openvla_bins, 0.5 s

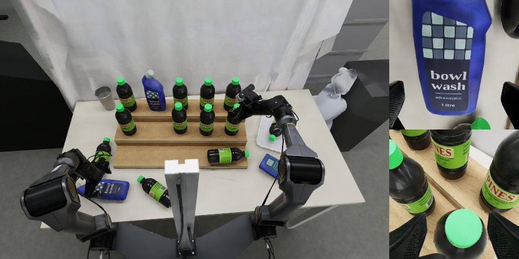R 174 -87 927, -52 -4 85, 70 -59 40, 61. L -377 224 916, 16 57 80, 11 -82 56, 96. Camera 976, 0 -56 -83

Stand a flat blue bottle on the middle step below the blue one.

129 128 128 128 127 129 159 128 128 128 128 128 128 248
